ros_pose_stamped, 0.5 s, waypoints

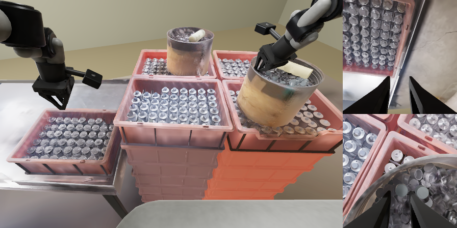R 580 -239 1126, 41 20 -89, 42 -91 -1, 23. L 423 371 1110, -5 21 -98, -98 -18 1, 23. Base. Camera 65 62 1432, 70 0 -71, 0 -100 0
right_pose: {position: {x: 0.5804, y: -0.2389, z: 1.1256}, orientation: {x: -0.949, y: -0.209, z: -0.228, w: 0.055}}
right_gripper: {position: 0.0230}
left_pose: {position: {x: 0.4232, y: 0.3706, z: 1.1098}, orientation: {x: -0.762, y: 0.639, z: 0.084, w: 0.065}}
left_gripper: {position: 0.0230}
base: {forward: 0.0000, left: 0.0000, turn_left: 0.000}

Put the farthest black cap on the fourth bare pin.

right_pose: {position: {x: 0.5813, y: -0.2398, z: 1.1240}, orientation: {x: -0.949, y: -0.209, z: -0.229, w: 0.054}}
right_gripper: {position: 0.0227}
left_pose: {position: {x: 0.4234, y: 0.3703, z: 1.1096}, orientation: {x: -0.762, y: 0.639, z: 0.083, w: 0.065}}
left_gripper: {position: 0.0228}
